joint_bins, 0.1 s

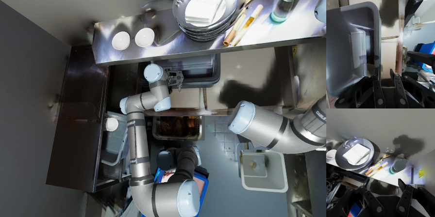R joints 44 -102 43 -52 -69 -41, 371 -362 721, 50 0 -87, -2 -100 -1, 87. L joints -97 -73 -108 -77 88 101, 400 109 321, 19 -7 -98, -92 32 -20, 40. Camera -3 -1 1206, 29 21 -93, -27 -92 -29

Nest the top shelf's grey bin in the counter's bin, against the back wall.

128 128 128 128 128 128 255 128 129 128 127 128 128 118
